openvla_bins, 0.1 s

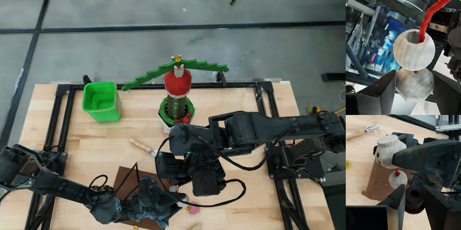R 11 177 546, -48 69 54, -84 -20 -50, 18. L 25 227 550, 97 -22 -11, -24 -71 -66, 34. Camera 843, 1 -41 -91

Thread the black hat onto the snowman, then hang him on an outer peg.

128 128 128 128 128 128 14 129 127 129 127 129 128 69
